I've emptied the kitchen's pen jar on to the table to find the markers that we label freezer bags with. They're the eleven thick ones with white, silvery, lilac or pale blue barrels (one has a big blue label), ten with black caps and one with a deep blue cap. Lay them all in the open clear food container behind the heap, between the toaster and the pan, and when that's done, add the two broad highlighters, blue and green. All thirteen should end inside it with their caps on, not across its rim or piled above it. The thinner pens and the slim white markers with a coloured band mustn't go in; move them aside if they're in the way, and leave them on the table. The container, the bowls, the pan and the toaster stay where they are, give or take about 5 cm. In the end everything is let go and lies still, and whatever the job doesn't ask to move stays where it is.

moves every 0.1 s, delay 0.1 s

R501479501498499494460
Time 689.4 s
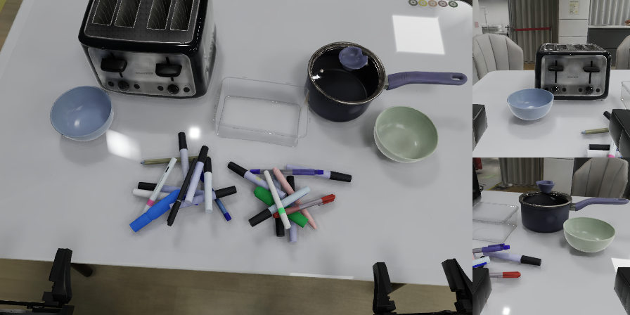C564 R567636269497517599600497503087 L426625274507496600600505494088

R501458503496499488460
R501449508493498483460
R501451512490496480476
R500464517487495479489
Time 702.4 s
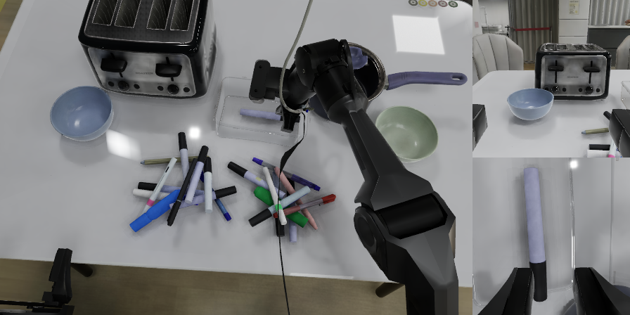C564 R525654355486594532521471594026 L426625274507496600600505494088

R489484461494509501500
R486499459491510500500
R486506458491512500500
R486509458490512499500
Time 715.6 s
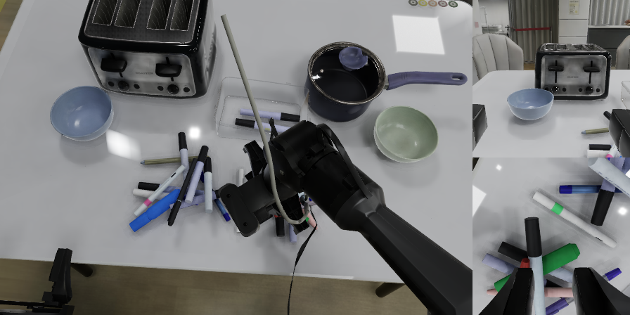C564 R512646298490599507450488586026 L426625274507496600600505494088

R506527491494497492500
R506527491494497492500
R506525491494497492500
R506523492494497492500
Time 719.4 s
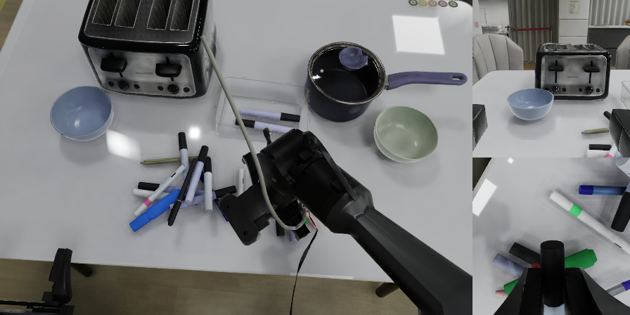C564 R513650295495600504446494584012 L426625274507496600600505494088

R499492500
R499492500
R499493500
R500495500
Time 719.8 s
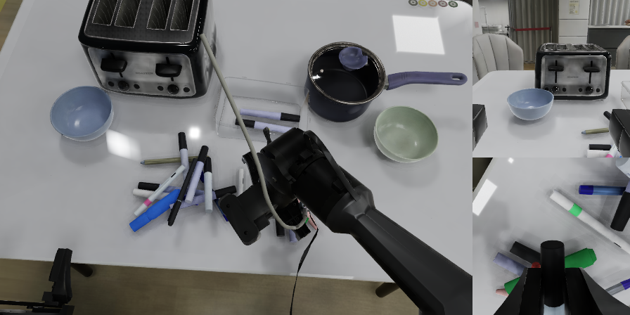C564 R513649295495600504446494584012 L426625274507496600600505494088

R500497500
hold
hold
hold
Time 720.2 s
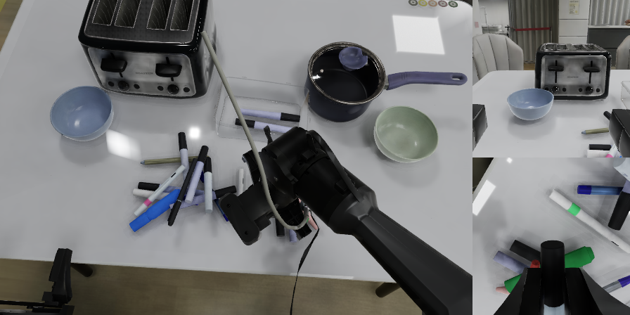C564 R513648295495600504446494584012 L426625274507496600600505494088

R498499515502505501490
R496498530504508502490
R495498541505512502490
R499503534503511501490
R501503535504512501490
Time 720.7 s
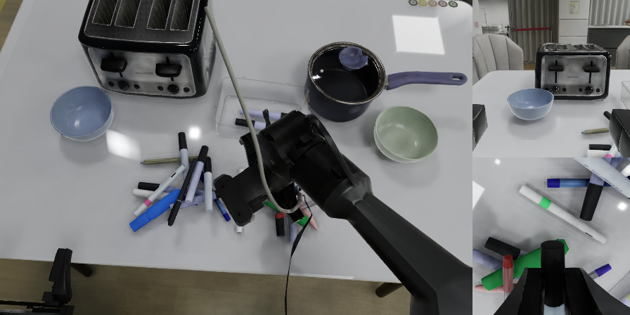C564 R511646303492599509451488587012 L426625274507496600600505494088

R500501539506514502490
R499499542507516503490
R499498545508517504490
R499498547509518505490
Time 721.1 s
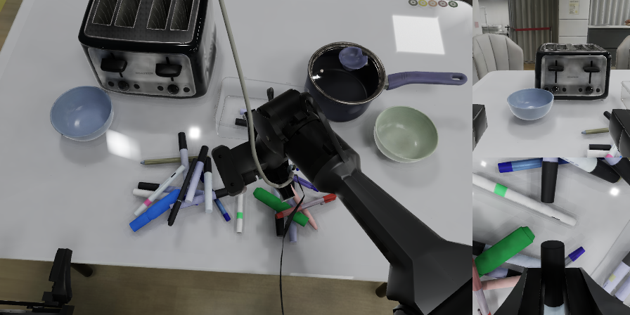C564 R510646315492599515464483592012 L426625274507496600600505494088

R499497542508516504490
R498495545509517505490
R497493548511517507490
R499493543510516506490
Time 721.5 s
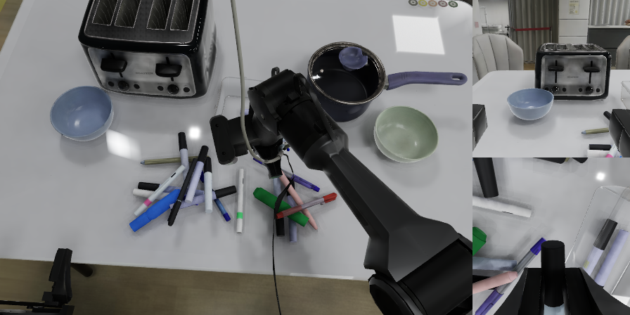C564 R509646327492597523480476595012 L426625274507496600600505494088

R499491544510516507490
R498488548511516508490
R499487546511515508490
R500492546511515508490
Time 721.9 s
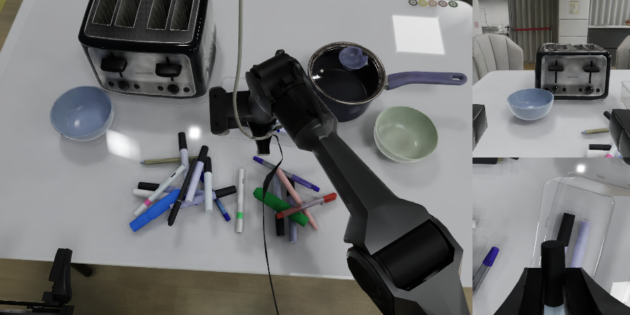C564 R508646340491595531497468595012 L426625274507496600600505494088

R500497547512515509490
R500498546512514509490
R500502538511511507490
R499502530510507505490
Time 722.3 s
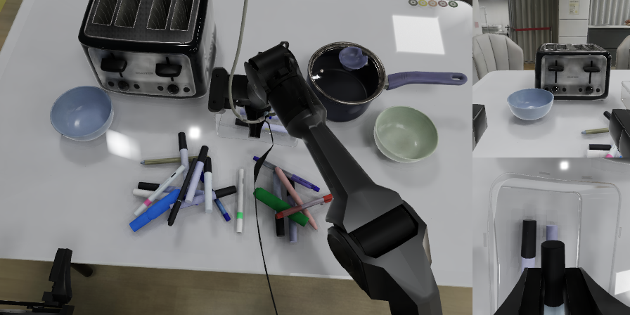C564 R508651351491592537513464592012 L426625274507496600600505494088

R499501524509505504490
R499497522509503504490
R499493521509503504490
R500489520509503504490
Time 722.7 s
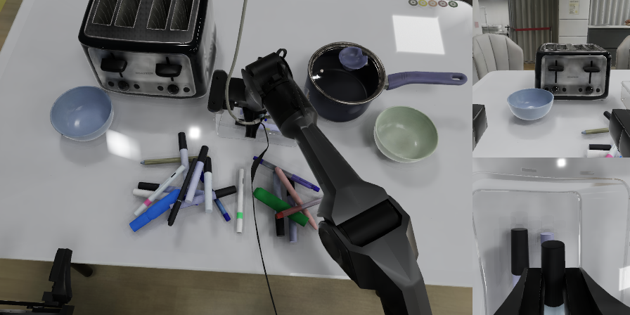C564 R508658355492592538517464592012 L426625274507496600600505494088

R500487519509503504490
R500486518509502504490
R500486518509502504490
R500486518509502504490
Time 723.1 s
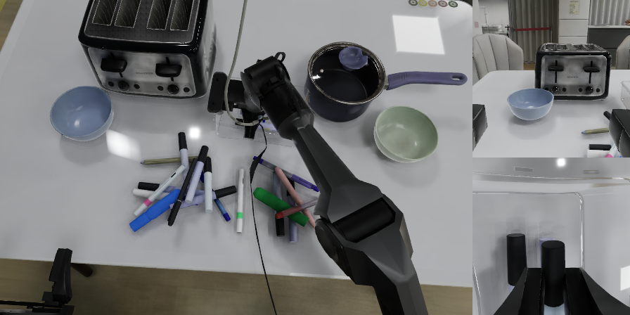C564 R508662356492592538518464592012 L426625274507496600600505494088

R500484517509502504490
R500481516509502504516
R501479516509502504516
R501478515509502504512
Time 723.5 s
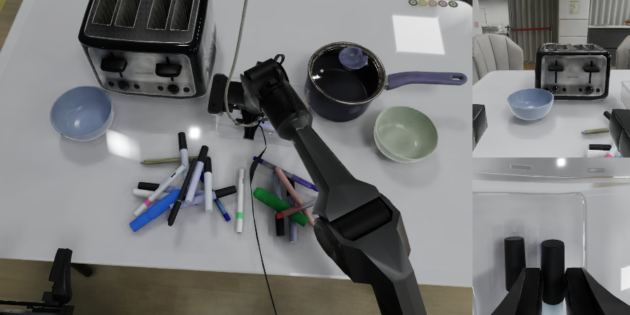C564 R508663357492592538518464591019 L426625274507496600600505494088

R501478515509502504500
R501479514509502504500
R501481512508501503500
R501485507505501502500
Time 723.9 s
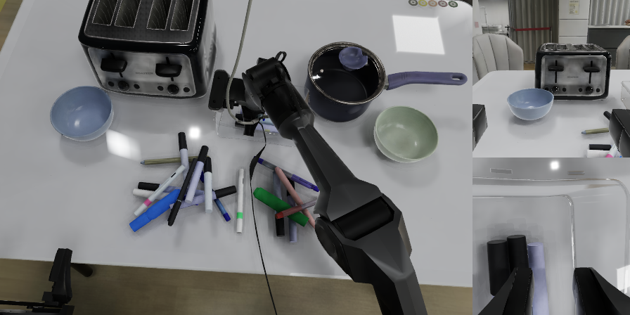C564 R508661359491590542520460590026 L426625274507496600600505494088

R500491503
R500496501
R499497500
R499498500
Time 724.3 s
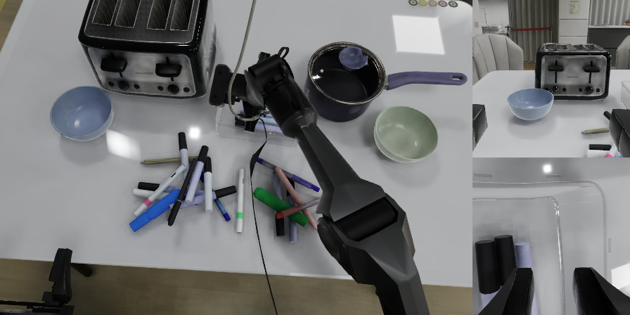C564 R508659360490589545521458588026 L426625274507496600600505494088

hold
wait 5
R499484489498503502500
R499467479497506504500
R495467468493511507500
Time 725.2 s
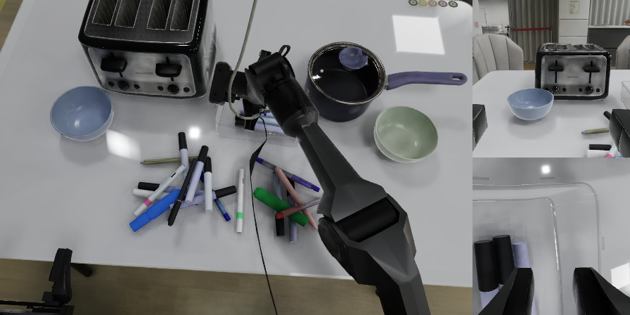C564 R508656360490588546523457587026 L426625274507496600600505494088

R491477461490515509500
R487494458487517510500
R485505457486517510500
R485509460486518510500
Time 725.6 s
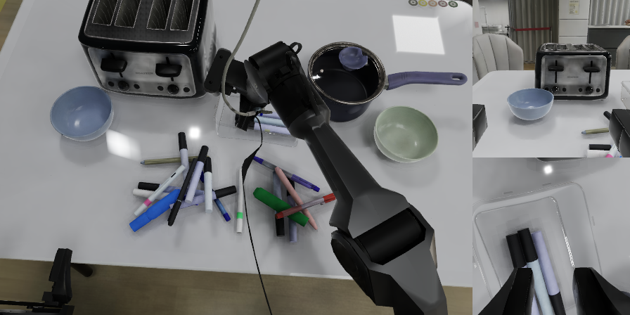C564 R507644350489590543542465584026 L426625274507496600600505494088

R486509462486518510500
R487509463485519510500
R488509463485519509500
R488510462484519508500
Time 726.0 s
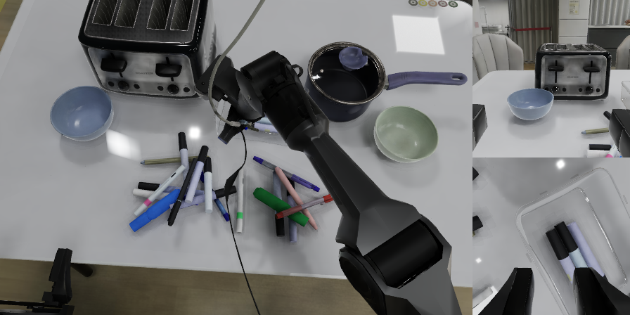C564 R503643340487593536563480575026 L426625274507496600600505494088

R488511462484519508500
R488512462485519508500
R488513462485519508500
R487513462485519507500
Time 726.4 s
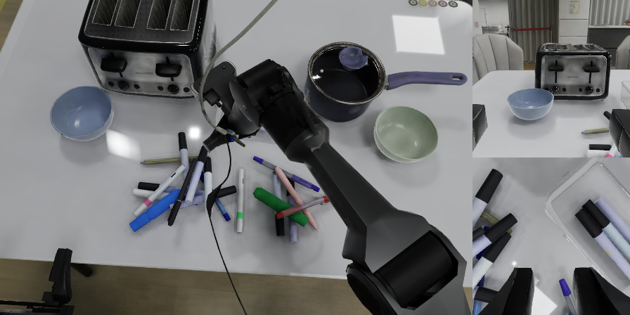C564 R500643330485595528580495560026 L426625274507496600600505494088

R487513462485519507500
R487514461484519506500
R487515460483519505500
R487515459483519505500
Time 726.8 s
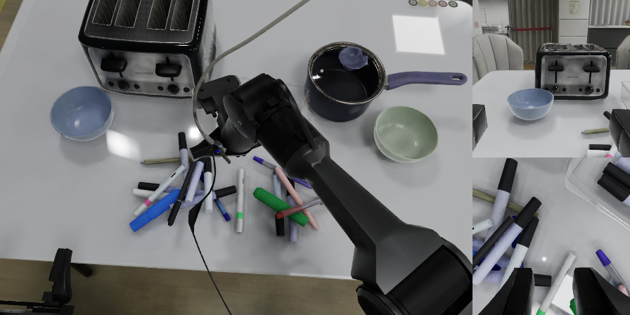C564 R496642320482596522591508540026 L426625274507496600600505494088

R487516456482518504500
R491516466486512502500
R491518469487510501500
R492519470487508500500
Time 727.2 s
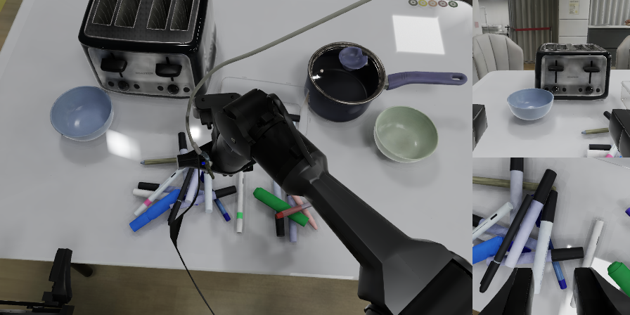C564 R493642310480597516597517520026 L426625274507496600600505494088

R491520471488508500500
R491520473489507500500
R493518478490505499500
R494520483491503499500
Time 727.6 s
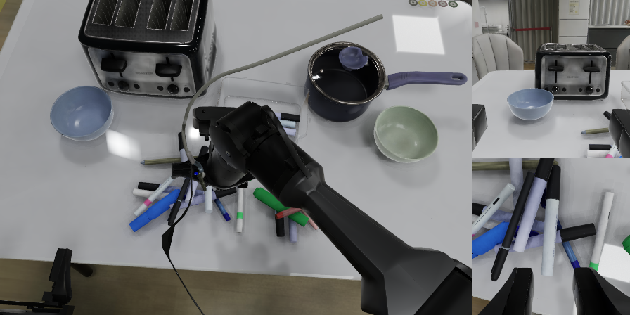C564 R491644304479597512598520508026 L426625274507496600600505494088

R494521486492501499500
R495524486492500498500
R494524486493500498500
R494525486492501498500
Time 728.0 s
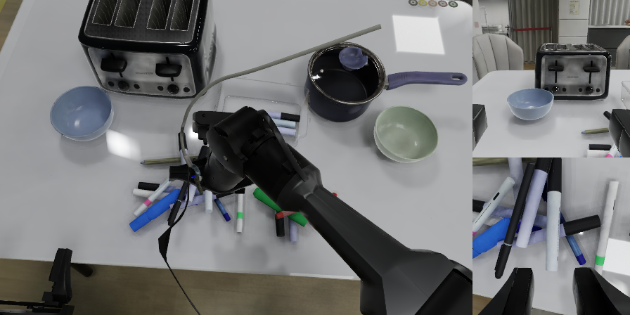C564 R490645302479597510598520505026 L426625274507496600600505494088

R494525487492501498500
R496523489493500497500
R497523489493499497500
R497523490493498497500
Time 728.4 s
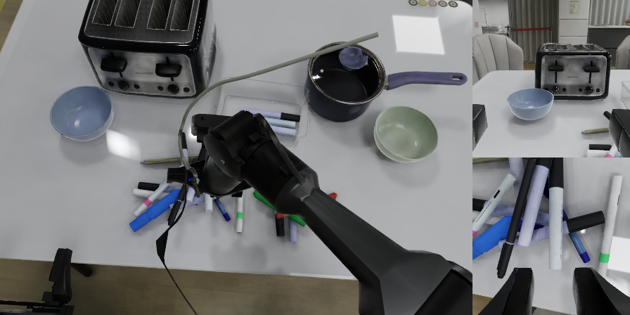C564 R489646302479597510598521503026 L426625274507496600600505494088

R498523490493498497500
R498522490493498497500
R498522490493498497500
R498518491494498498500
R499511493496499498500
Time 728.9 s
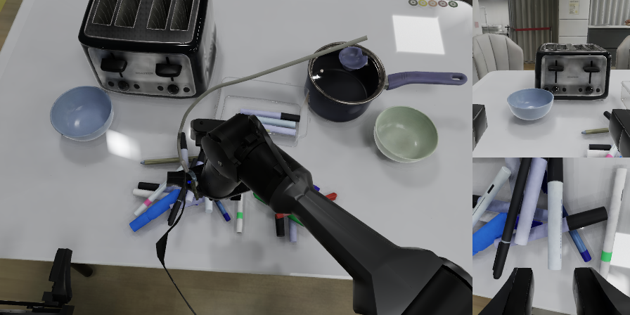C564 R489649300480598506598520502026 L426625274507496600600505494088

R500504496
R500501498
hold
hold
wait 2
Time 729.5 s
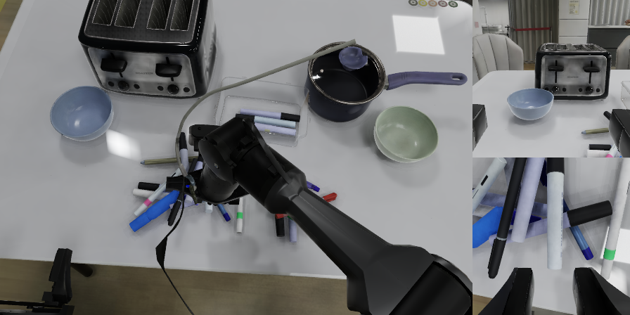C564 R488651299481598504598519503026 L426625274507496600600505494088

hold
hold
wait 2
R497514500497500497500
R494528500494500494500
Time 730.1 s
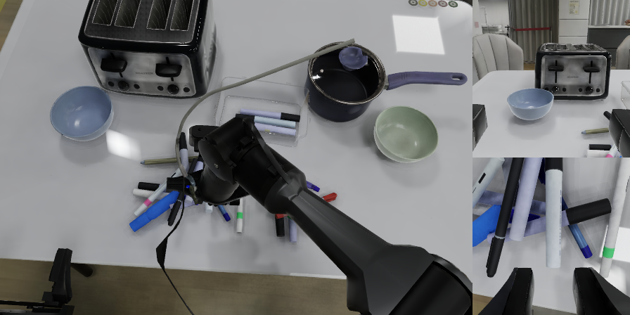C564 R488652299482598503598518502026 L426625274507496600600505494088

R494533499495500495500
R496531499497500497500
R498519500
R498512501
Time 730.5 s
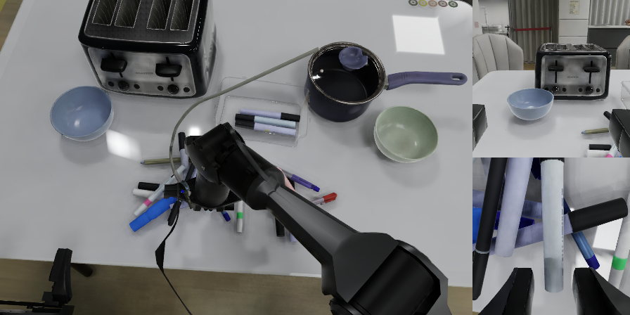C564 R487662298487599497599513502026 L426625274507496600600505494088

R499507501
R499504501
R500503500501500500474
R500502500501500500474
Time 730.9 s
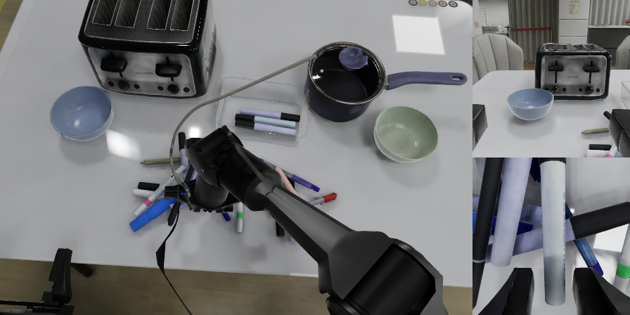C564 R486664299487599497599513502021 L426625274507496600600505494088

R500502500501500500486
R501502500500500500486
R501502500500500500486
R502494498
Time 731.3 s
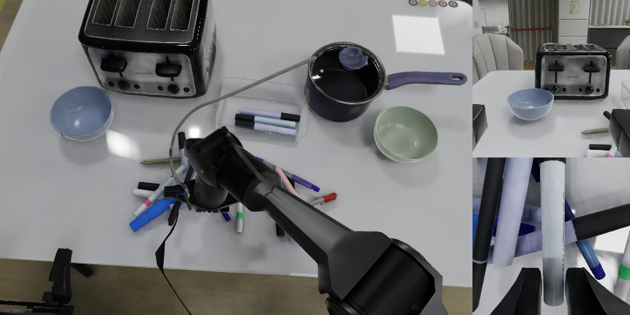C564 R486664299486599498599514501015 L426625274507496600600505494088

R502486495
R503479490
R503472486
R503459489504499505490
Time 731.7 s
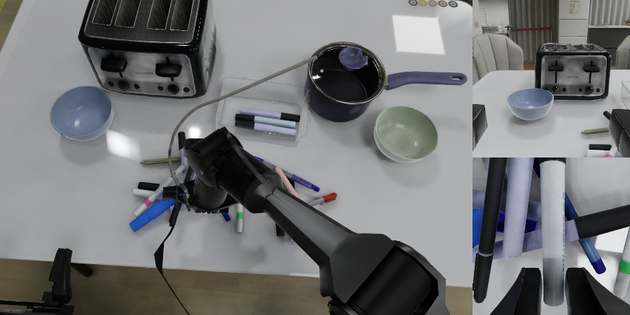C564 R486661297486599498599514501015 L426625274507496600600505494088

R503450494508499509490
R502462498507500507490
R499477501505500505490
R498491502503500503490
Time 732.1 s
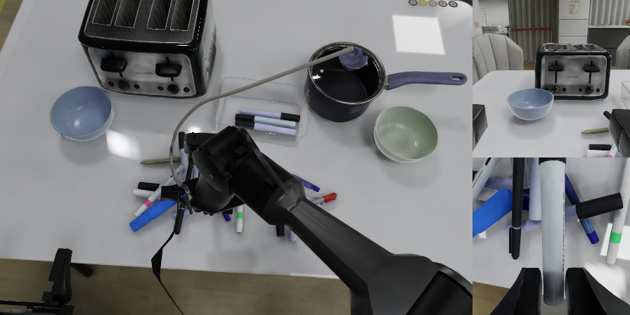C564 R487649295481598503598519503015 L426625274507496600600505494088

R498496502
R498495503
R498494503
R498494502
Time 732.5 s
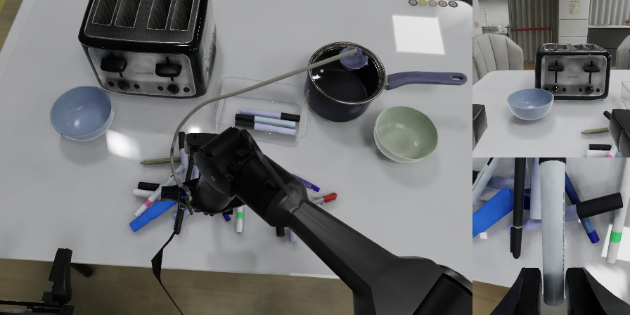C564 R487649295480598504598520503015 L426625274507496600600505494088

R499496502
R499498501
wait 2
R508497513502494500490
R517495525504488499490
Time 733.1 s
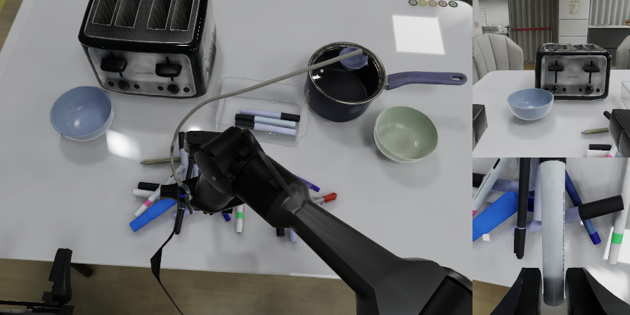C564 R487648295479598505598521504015 L426625274507496600600505494088

R522493531505486499490
R527496533506483498490
R529500533507481497490
R520503523505486497490
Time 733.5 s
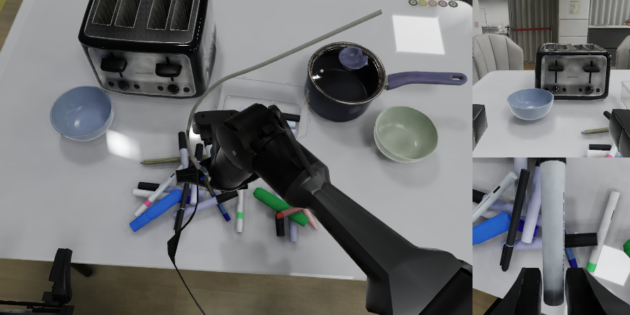C564 R493645305477597510595520522015 L426625274507496600600505494088

R520503524505485497490
R522503527506482497490
R526502533507478496490
R527502534508477495490
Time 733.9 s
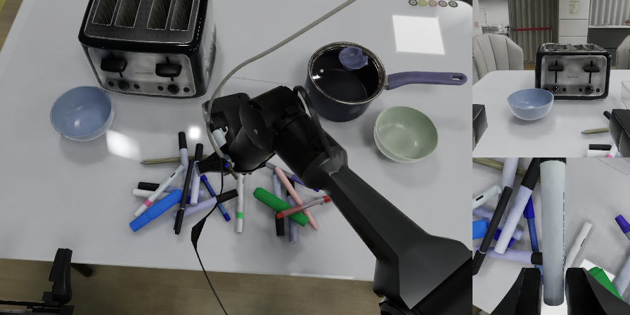C564 R500644313477596513590516541015 L426625274507496600600505494088

R526502532508477495490
R525503530509477495490
R526502531509478495490
R526501532509478495490
